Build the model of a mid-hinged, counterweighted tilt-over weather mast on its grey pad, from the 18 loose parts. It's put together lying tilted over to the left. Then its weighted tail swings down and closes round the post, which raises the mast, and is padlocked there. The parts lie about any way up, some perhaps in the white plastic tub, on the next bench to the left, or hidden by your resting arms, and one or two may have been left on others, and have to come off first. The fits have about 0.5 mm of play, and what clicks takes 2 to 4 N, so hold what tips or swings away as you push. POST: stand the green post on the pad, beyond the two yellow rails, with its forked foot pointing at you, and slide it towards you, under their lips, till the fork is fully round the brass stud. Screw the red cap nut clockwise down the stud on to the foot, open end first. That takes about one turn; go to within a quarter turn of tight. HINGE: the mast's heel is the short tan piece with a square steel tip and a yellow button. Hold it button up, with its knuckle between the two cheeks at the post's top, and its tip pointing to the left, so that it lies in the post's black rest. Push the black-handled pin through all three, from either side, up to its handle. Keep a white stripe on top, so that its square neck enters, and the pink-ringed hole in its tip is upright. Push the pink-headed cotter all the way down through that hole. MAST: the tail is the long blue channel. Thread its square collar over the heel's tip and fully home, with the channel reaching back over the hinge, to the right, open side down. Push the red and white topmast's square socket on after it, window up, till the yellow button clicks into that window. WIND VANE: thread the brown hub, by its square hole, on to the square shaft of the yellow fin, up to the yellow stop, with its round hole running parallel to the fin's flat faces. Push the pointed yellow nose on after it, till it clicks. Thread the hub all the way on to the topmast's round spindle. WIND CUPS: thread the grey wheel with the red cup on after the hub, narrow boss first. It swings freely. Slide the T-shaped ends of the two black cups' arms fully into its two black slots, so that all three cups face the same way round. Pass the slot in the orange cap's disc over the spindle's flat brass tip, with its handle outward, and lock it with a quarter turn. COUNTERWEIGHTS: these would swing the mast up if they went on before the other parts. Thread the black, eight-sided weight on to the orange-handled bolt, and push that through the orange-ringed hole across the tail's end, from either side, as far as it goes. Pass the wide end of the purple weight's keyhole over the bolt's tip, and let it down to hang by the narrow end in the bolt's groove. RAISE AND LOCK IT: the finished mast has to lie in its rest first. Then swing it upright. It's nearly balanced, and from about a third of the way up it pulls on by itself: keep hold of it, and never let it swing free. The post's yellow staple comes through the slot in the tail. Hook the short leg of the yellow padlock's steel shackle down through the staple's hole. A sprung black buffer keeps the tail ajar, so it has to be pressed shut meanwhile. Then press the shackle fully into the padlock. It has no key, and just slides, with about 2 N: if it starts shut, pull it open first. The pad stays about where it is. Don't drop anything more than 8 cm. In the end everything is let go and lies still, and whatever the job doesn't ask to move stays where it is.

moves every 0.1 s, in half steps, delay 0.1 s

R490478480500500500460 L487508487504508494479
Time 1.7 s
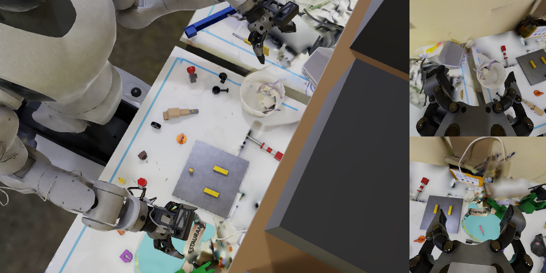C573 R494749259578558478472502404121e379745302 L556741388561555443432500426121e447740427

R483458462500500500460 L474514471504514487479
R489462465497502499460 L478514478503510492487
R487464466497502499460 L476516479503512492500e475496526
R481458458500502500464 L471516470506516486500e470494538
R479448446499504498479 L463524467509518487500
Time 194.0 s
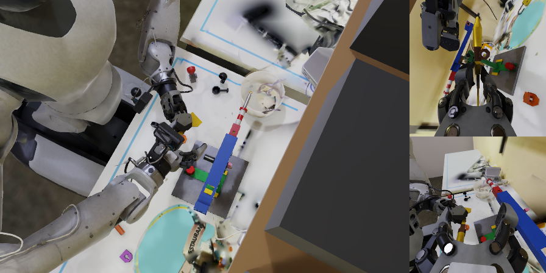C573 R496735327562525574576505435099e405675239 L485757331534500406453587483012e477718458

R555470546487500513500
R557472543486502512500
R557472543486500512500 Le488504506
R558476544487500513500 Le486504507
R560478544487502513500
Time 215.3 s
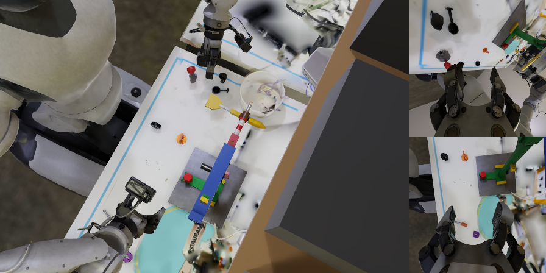C573 R463755280531577556586502449085e374670239 L503762382485582445519448417057e479676479

R468540445496496502500 L488506515521500505500
R478528462 L494500505513500503500
R477530464498500501500 L494502505512500501500
R471538456496496502500e508492498 L491510513519498502500
R467548447496496504500e516488496 L488510515520500503500
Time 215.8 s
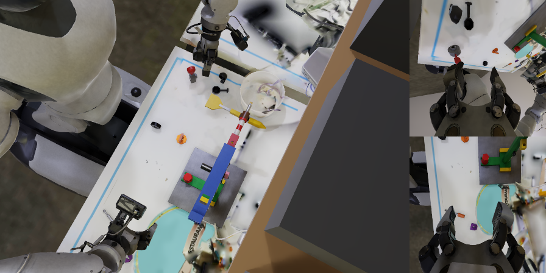C573 R457763269528579555588501453085e372672239 L500765386482590460522464410057e480678478

R481530463 L492504506513500503500
R485532465496498502500 L490508507513500504500
R477546460 L487514513518500504500
R473556451496496502500 L488518515521498505500
R479538468e536486495 L496510515517498503500
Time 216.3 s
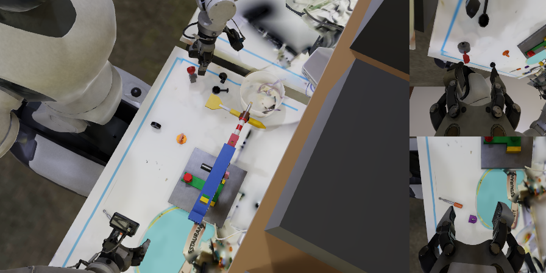C573 R451773258526580554590500456085e377671238 L496768390479594473523479405057e484680475

R495542473497498504500e563486495 L497520521521498501500e546460468
R510552466495494503500 L495532525524500503500
R510566461493492504500 L492536524525500505500
R532552484496496504500 L498538514516500501500
R554538504 L501538506506502499500
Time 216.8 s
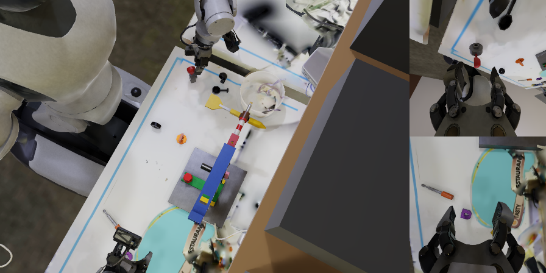C573 R453785250523582552591500459085e392671238 L493776394476597490525497403057e494673467

R568528515498496501500 L500540504504500500500
R541520511 L498528505e520492474
R542512517 L496510502e519482479
R557510520 L505500502
R570508527 L506498499
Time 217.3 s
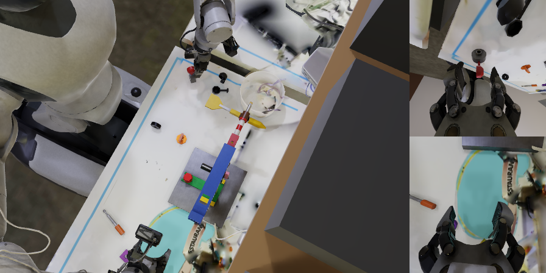C573 R466790253522583551591500460085e407676240 L492782395476597493525500403057e499672461

R546506519 L504500498
R544508520 Le511482486
R555510524 Le513478482
R563510531 L504498504
R539508520e542508521
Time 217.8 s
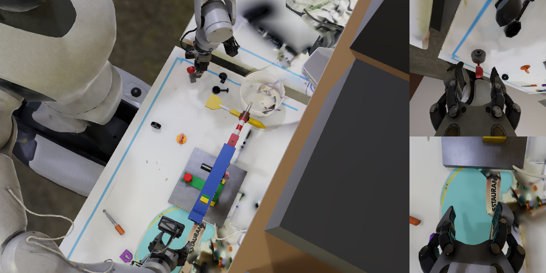C573 R481792258522583551592500460085e418679244 L493782395476597494525500403057e500669459

R522514522e533506517
R519518524 Le514476479
R519516529 Le515474477
R513512521 L504500504
R511510517
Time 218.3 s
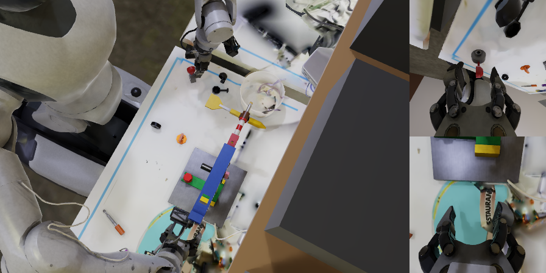C573 R487795264521583551592501460085e425682248 L493782395476597494525500403057e502667457

R510510515
R508508516 Le513476478
R506508512 Le514474475
R506508512 L504500504
R505508511 L500500500
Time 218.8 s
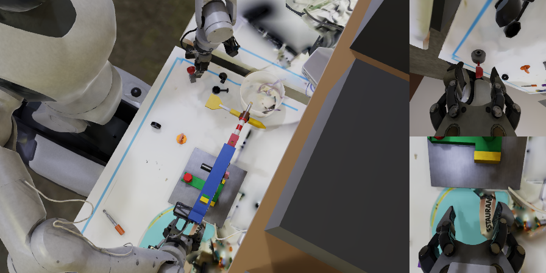C573 R489797268521583551592501460085e427683249 L493782395476597494525500403057e503664455

R505506511
R506504508 Le510480479
R504502504 Le510480479
hold
hold
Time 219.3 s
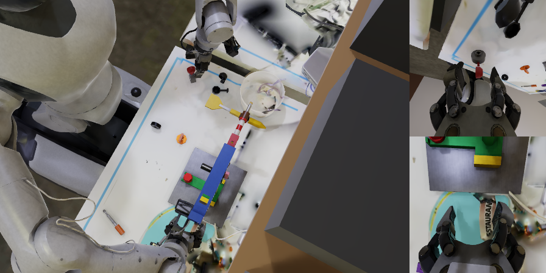C573 R490798270521583551592501460085e428684250 L493782395476597494525500403057e504662453

hold
L495520498499498503500
L489538496
L490532503
L491528500501498502500
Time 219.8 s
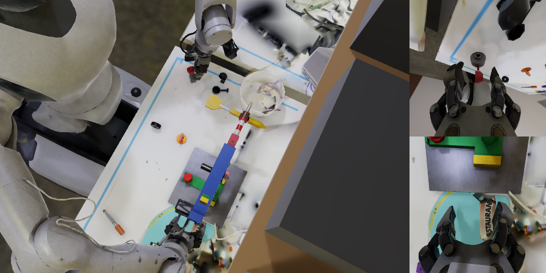C573 R490798270522583551592501460085e428684250 L492786395475597493525499403057e506664450

L496528496
L493526499
L495522498
L495518498
L497516499
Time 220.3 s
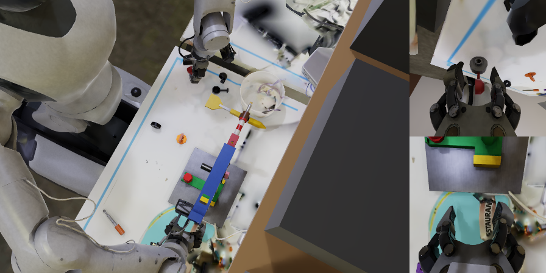C573 R490798270522583551592501460085e428684250 L490792395475597493526500404057e507668447

L497514499
L499510498
L499510498
L499512498
L497512499
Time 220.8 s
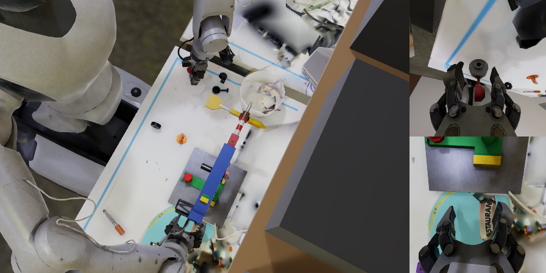C573 R490798270522583551592501460085e428684250 L489795394475597493526500404057e508670446

L499506498500498500460
L502502499500498500460
L502500499500500500460
L502500499500500500460
L502500499500500500460
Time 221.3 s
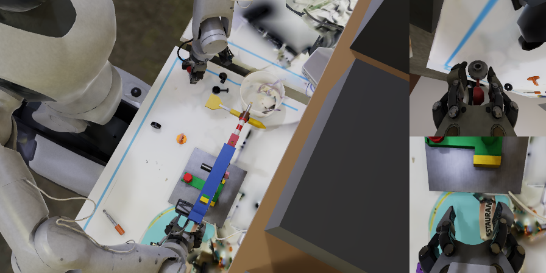C573 R490798270522583551592501460085e428684250 L489796394475596493527500404043e508671445

L502500499500500500460
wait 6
R505502513
R510502529
R510502533
R507500528
R506500521
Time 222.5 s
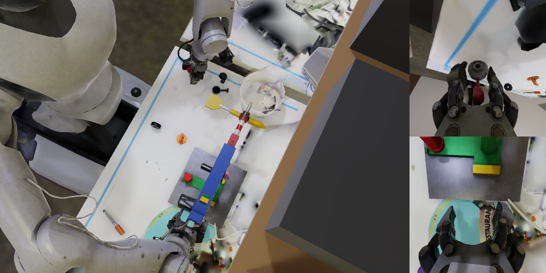C573 R492799274522583551592500460085e429684251 L489796394475596493527500404043e508671445

R506500521
R506498521
R506498526
R505498524
R505498527
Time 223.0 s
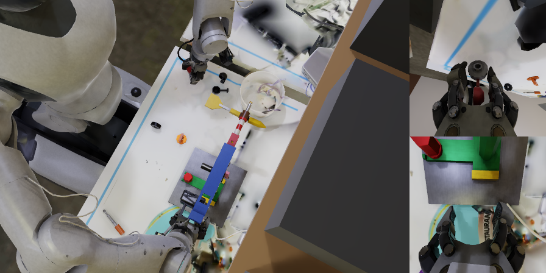C573 R493799275522584549591500459085e430684251 L489796394475596493527500404043e508671445

R500500500500500500500
R500500500
hold
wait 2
R496490493506498499460
R495482482512498496460
